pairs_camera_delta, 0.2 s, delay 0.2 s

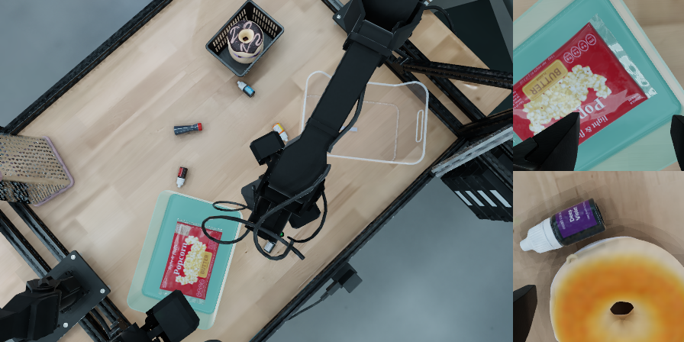R 57 19 650, 1 5 100, -46 -88 5, 79. L -169 259 505, 8 10 99, -80 60 1, 41. Camera 699, 1 -8 -100

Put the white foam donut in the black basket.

R: position x=+1 y=+1 z=+18 rotation rx=+0.1 ry=+0.1 rz=+0.1 grip=+1 | L: position x=+0 y=+0 z=+0 grip=+1
